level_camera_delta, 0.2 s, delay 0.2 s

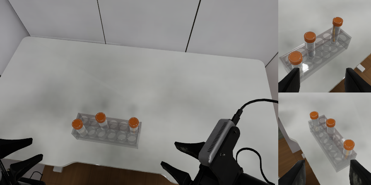R 73 430 90, -69 52 51, 61 4 79, 46. L -254 478 114, 66 52 55, 65 -2 -76, 45. Camera 749, 0 87 50, 100 0 0

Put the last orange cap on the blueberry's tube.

done
